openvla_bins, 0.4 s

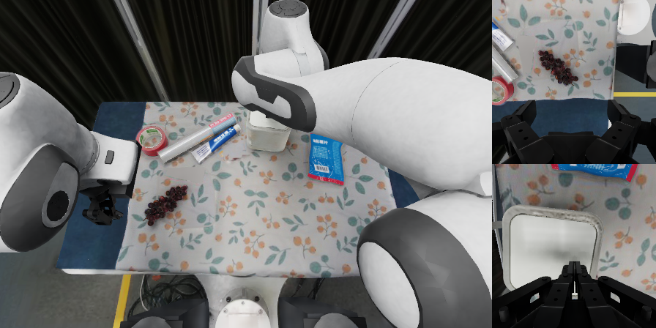R 70 -151 777, -2 40 92, 0 92 -40, 1. L -258 60 549, -2 38 92, -3 92 -39, 85. Camera 843, 0 -40 -92

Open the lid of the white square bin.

128 128 128 128 128 128 0 128 128 128 128 128 128 255
